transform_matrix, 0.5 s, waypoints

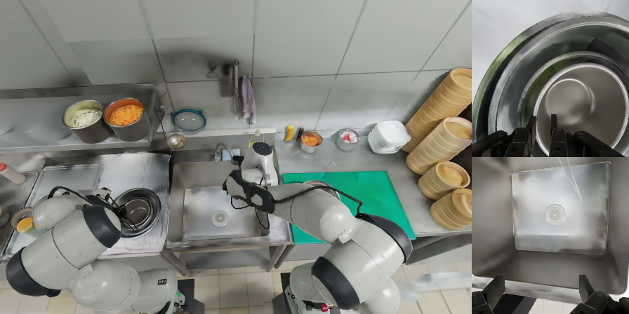R 386 -33 524, 0 24 -97, 0 -97 -24, 87. L 349 518 396, 16 -22 -96, 47 -84 27, 20. Camera -100 -7 1540, 56 -3 -83, -6 -100 -1
right matrix: 1.000 0.000 0.001 0.386 0.000 -0.971 0.237 -0.033 0.001 -0.237 -0.971 0.524; gripper: 0.087
left matrix: 0.866 0.474 0.162 0.349 0.500 -0.838 -0.219 0.518 0.032 0.270 -0.962 0.396; gripper: 0.020

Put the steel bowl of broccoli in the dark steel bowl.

right matrix: 1.000 0.000 -0.001 0.386 0.000 -0.972 0.237 -0.033 -0.001 -0.237 -0.972 0.524
left matrix: 0.863 0.478 0.164 0.334 0.504 -0.833 -0.227 0.533 0.028 0.278 -0.960 0.514; gripper: 0.061
